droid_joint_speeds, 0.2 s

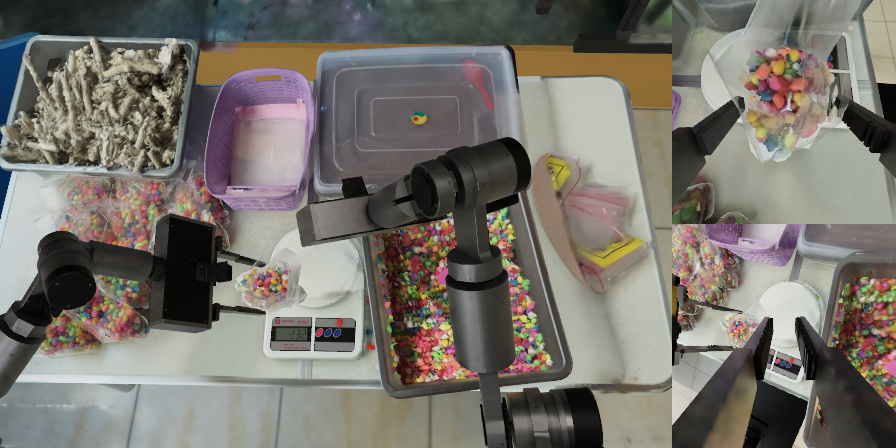R joints 157 -93 -100 -64 29 112 7, 514 -116 222, 20 36 -91, 32 -90 -28, 18. L joints -114 -98 125 -87 -36 80 42, 453 24 92, 8 -65 -75, -99 -12 0, 74. Camera 239 -195 964, 35 11 -93, 8 -99 -8

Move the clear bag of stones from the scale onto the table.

[0.00, 0.00, 0.00, 0.00, 0.00, 0.00, 0.00, 0.81, 0.75, 0.65, -0.20, -0.91, -0.18, 0.07, 0.27, 0.63]
